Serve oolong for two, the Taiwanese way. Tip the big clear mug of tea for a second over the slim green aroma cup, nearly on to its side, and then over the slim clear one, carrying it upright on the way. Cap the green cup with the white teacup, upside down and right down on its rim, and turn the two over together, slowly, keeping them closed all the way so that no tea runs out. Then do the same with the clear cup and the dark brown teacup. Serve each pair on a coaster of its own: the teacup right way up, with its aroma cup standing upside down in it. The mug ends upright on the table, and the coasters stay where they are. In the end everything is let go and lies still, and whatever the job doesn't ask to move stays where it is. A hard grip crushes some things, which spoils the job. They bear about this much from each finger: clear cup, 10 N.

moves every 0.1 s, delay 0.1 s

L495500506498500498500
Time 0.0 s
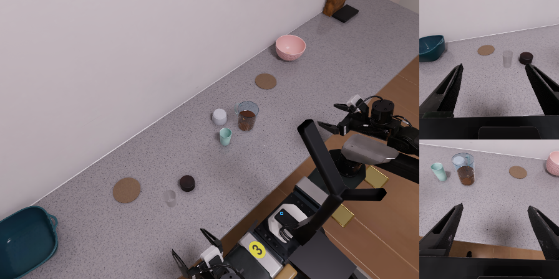C557 R602701408433538564567493574094 L482705301436513576577512562095

L490500511496500496500
L483501520492500492500
L478503525489500490500
L475504527488500489500
L476503528488500489500
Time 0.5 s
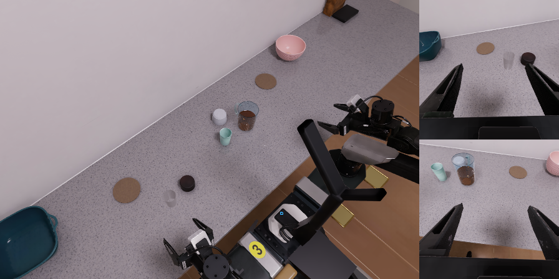C557 R602701408433538564567493574094 L475704311439529574579511561095

L474499536486500487500
L476499546485503485500
L498504552490504490500
L521510553496504495500
L545516557499510497500
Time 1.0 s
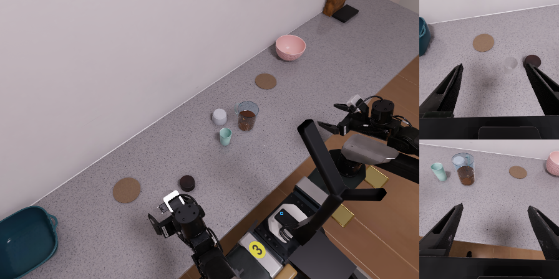C557 R602701408433538564567493574094 L469705333444549567579508561095

L551517559500511498500
L553519557500511499500
L550518554500508499500
L549518554500507499500
L549517554501507500500
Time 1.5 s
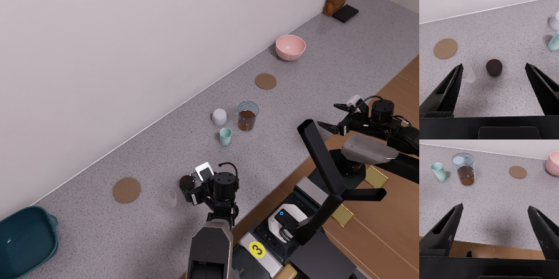C557 R602701408433538564567493574094 L492712359453548574586506551095

L548517553501507500500
L547516552501507499500
L547515553502506499500
L547515553502505500500
L548516553502505500500
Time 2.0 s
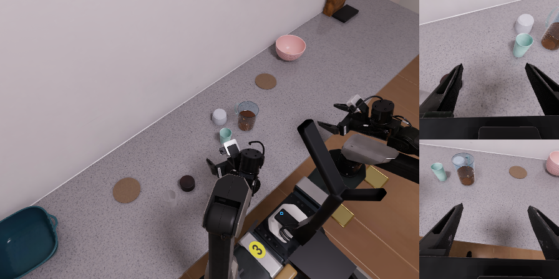C557 R602701408433538564567493574094 L513719384460546579590504543095

L547516553502506499500
L547516552502506499500
L547516552501505499500
L546515549501505499500
L544514547502505499500
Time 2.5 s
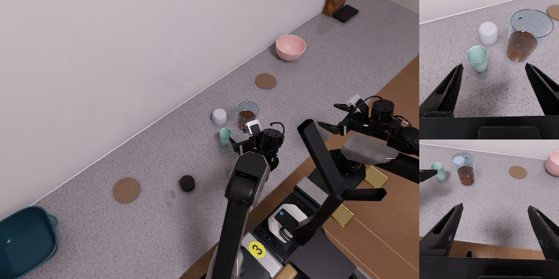C557 R602701408433538564567493574094 L534726409467543584593501537095

L533510534502504499500
L523508522501503499500
L512502511
L507501504
L504500500
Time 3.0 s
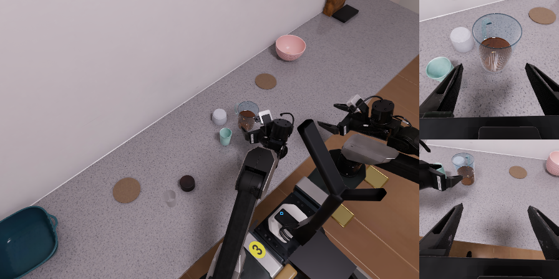C557 R602701408433538564567493574094 L541728417469543585594500534095

L504500499
L504500499
L504500499
L503500500
hold
hold
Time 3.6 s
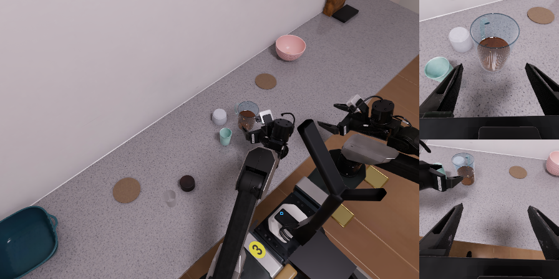C557 R602701408433538564567493574094 L541728417470543585594500533095

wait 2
L499503505
L497505510
L492511522
L487516531
L483519535
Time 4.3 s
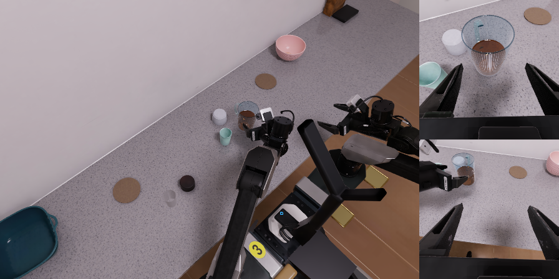C557 R602701408433538564567493574094 L542731424472542586595499532095

L483519533
L487513526
L489509519
L493503510
L495501504
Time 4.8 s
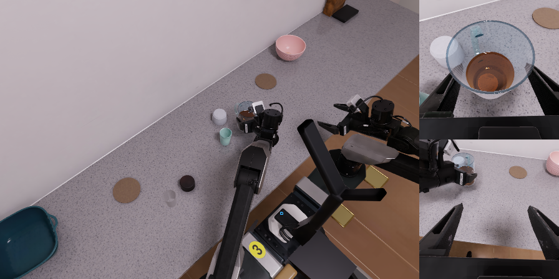C557 R602701408433538564567493574094 L537737435471543586595500532095

L496499501
L496500501
L496500501
L497500500
hold
hold
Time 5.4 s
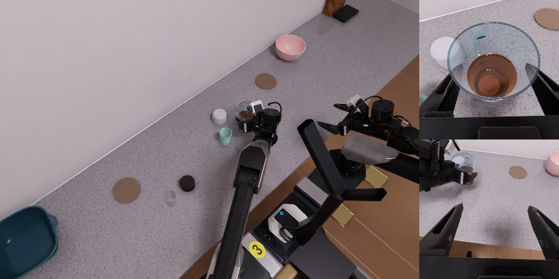C557 R602701408433538564567493574094 L537737435470543585594500533095

hold
L499499501500500501470
L499500501500500500470
L500500501500500500481
L501500500500500500486
L500500500500500500486
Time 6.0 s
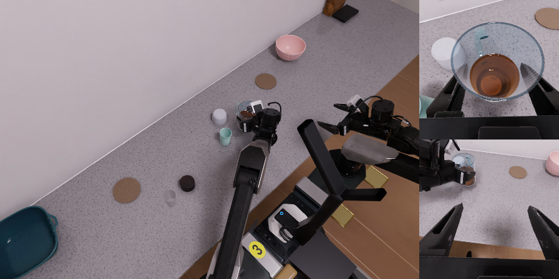C557 R602701408433538564567493574094 L536737435470543585594501533080

L500500500500500500486
L500491500
L500482500
L491461498501502500490
L482442498502503499490
L462430494505504498490
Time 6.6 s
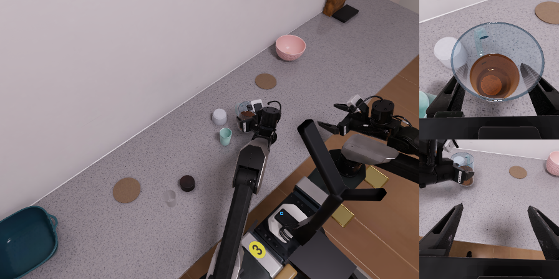C557 R602701408433538564567493574094 L535732433473548584596503528080

L446430489506506498490
L436449476504507499490
L435464466503508500490
L442482458503508500490
L449495454503507500490
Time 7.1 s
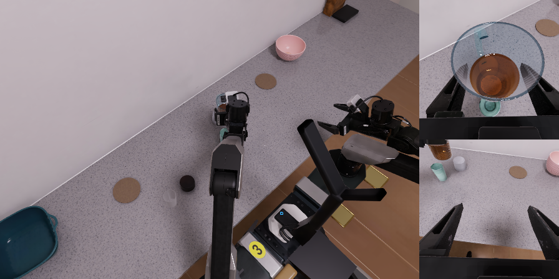C557 R602701408433538564567493574094 L509714422489545589599501512080

L464500464502505500490
L476500475502502500490
L490493490503501500490
L497489498504500500490
L499487502504500500490
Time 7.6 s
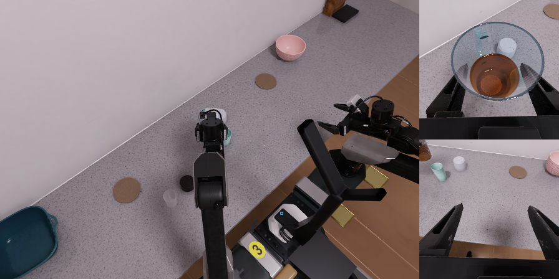C557 R602701408433538564567493574094 L499718410493546588600500507080

L500487502504500500490
L500488502504500500490
L500488502503500500490
L500491502
L500494502
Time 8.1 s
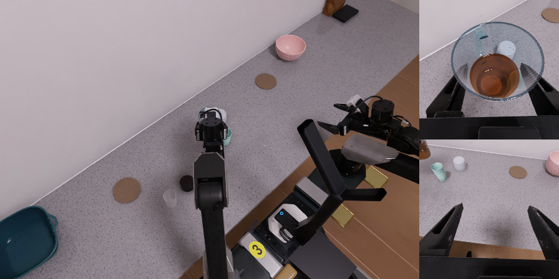C557 R602701408433538564567493574094 L498715411493544589600500507080

L500497501
hold
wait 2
L499501500499500505490
L497504500498500510490
L497508499496500517490
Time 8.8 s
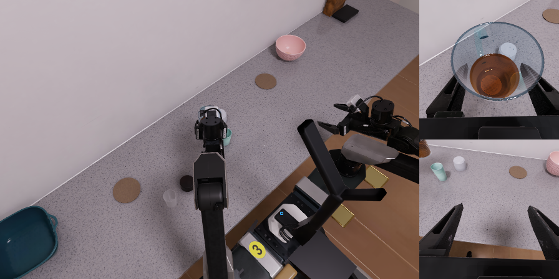C557 R602701408433538564567493574094 L496715411488544589599511508080

L499512499494501523490
L502514500493501524490
L503513500493500524490
L504512501493500524490
L505511501493501524490
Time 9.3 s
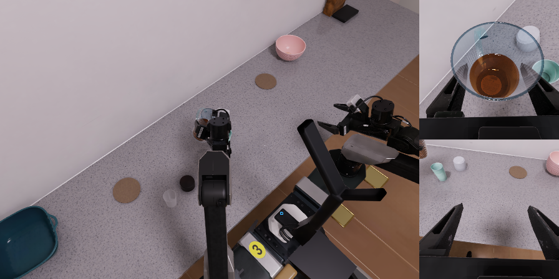C557 R602701408433538564567493574094 L495719411468544584584554504080

L506511501493501524490
L507510501494500524490
L509509501494500524490
L510509501493500524490
L510508501493500524490
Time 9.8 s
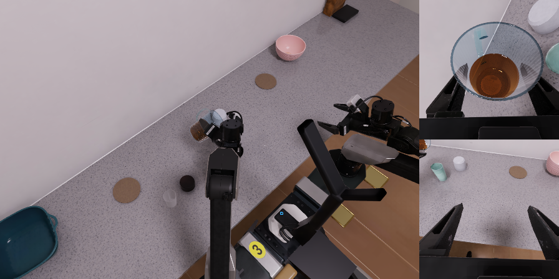C557 R602701408433538564567493574094 L497721411452536580556583497080

L510507502493501524490
L511505502493501524490
L511504502493500524490
L510503501495500519490
L508503501496500513490
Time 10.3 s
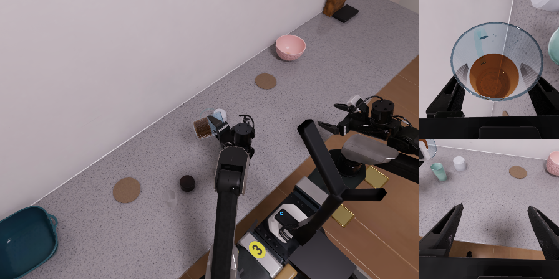C557 R602701408433538564567493574094 L501721412440520577516598487080

L504504500498500507490
L503504500
L502504499
L502505498
L502505498
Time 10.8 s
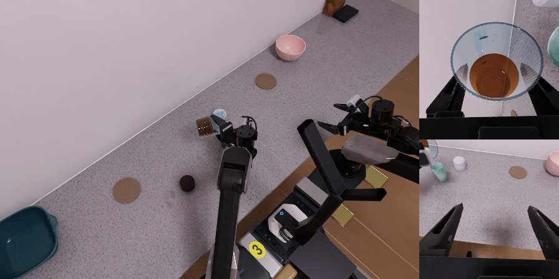C557 R602701408433538564567493574094 L501720412439518577512598487080

L502504499
L501503499
L501502499
L500502499
hold
hold
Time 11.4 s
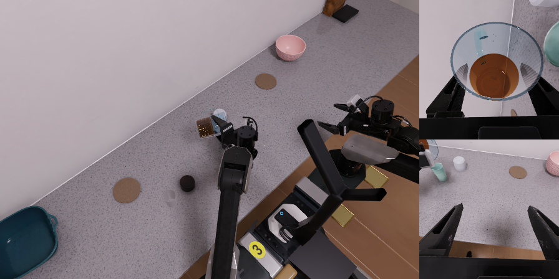C557 R602701408433538564567493574094 L502721412439518577512598486080

hold
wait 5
L498501500501500493490
L496502499503500486490
L492499499506500477490
L487497498508499470490
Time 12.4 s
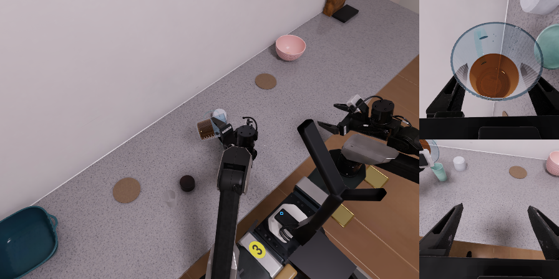C557 R602701408433538564567493574094 L502724412445527579531595489080

L485495497507498468490
L486492497507498468490
L489489498508499468490
L489486498509499468490
L491485498509499468490
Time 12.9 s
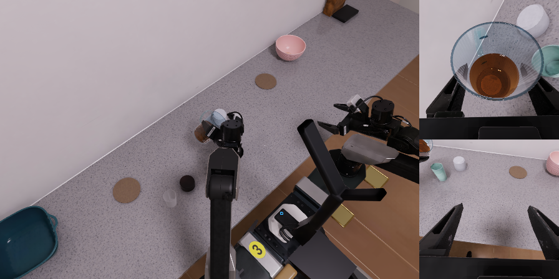C557 R602701408433538564567493574094 L499722411469545584583556501080

L492485498508498469490
L491481495507501469490
L488477492508505468490
L474470482506510474490
L463466474504514481490
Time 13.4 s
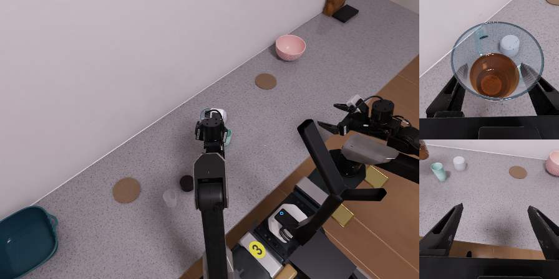C557 R602701408433538564567493574094 L497715408502545589599508494080

L452467464502518491490
L449470459501521498490
L450479454500521500490
L453484452501521500490
L455496450500517499490
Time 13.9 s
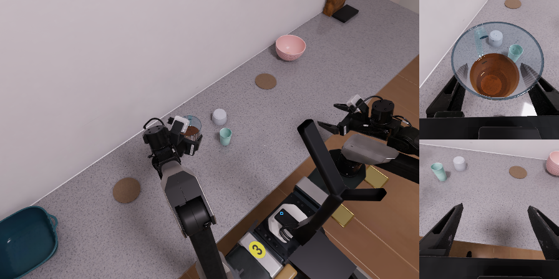C557 R602701408433538564567493574094 L479704387542543580588502453080

L454504450499512498490
L455514450498506497490
L456518451498503496490
L459519453498501496490
L461519456497500495490
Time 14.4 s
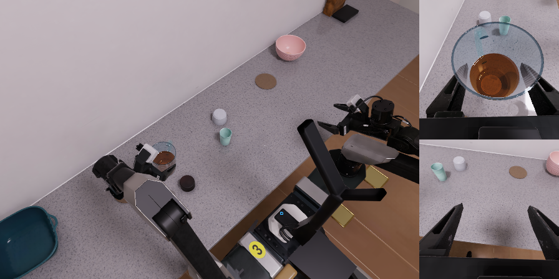C557 R602701408433538564567493574094 L457710361555544572578505438080

L471513468498498495490
L480509480498498495490
L492502491
L498500497499499497490
L500498499
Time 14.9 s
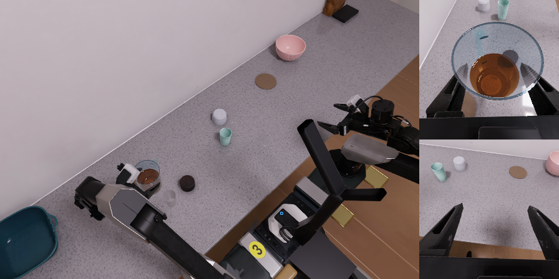C557 R602701408433538564567493574094 L450714354555543571578502438080

L500498498
L501498498
L501498498
L500499499
hold
hold
